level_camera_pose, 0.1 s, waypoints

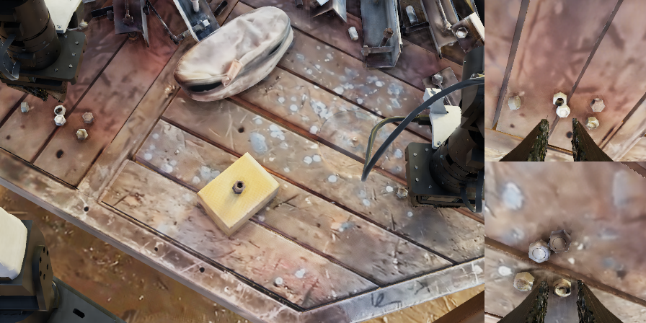R 285 683 258, 0 100 -1, 100 0 -5, 26. L -197 646 376, 0 100 -2, 99 0 -11, 21. Camera 696, 6 91 40, 100 -7 0
R571671315500600499600500495026 L451661344500600498599500489021

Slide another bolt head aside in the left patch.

R571671314500600498600500495026 L451661344501600499600499490021
